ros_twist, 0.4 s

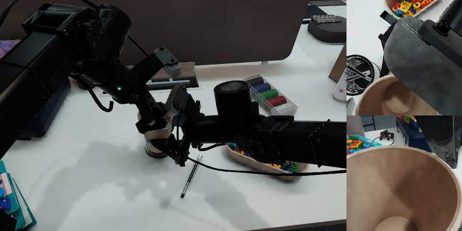R 364 32 188, 37 88 -31, 92 -39 0, 61. L 367 30 245, 15 -56 -82, -95 -30 2, 79. Camera -23 48 607, 72 -10 -69, -13 -99 0

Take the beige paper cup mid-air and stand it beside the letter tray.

right_twist: {linear: {x: -0.003, y: 0.003, z: 0.000}, angular: {x: 0.00, y: 0.01, z: 0.02}}
right_gripper: {position: 0.059}
left_twist: {linear: {x: 0.000, y: -0.001, z: 0.000}, angular: {x: 0.01, y: 0.00, z: 0.00}}
left_gripper: {position: 0.088}
